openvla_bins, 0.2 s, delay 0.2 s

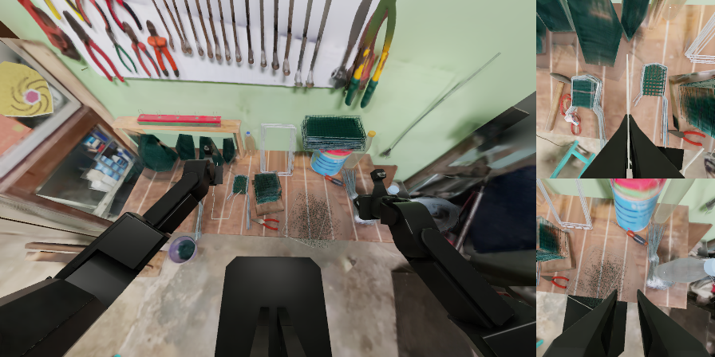R 306 77 530, -1 -3 100, 100 -6 1, 29. L -216 4 643, -6 18 98, 100 -1 6, 2. Base. Camera 733, -1 -50 -86

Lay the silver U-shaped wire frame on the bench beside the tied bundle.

127 129 128 128 127 128 77 106 137 142 129 125 130 0 128 128 128
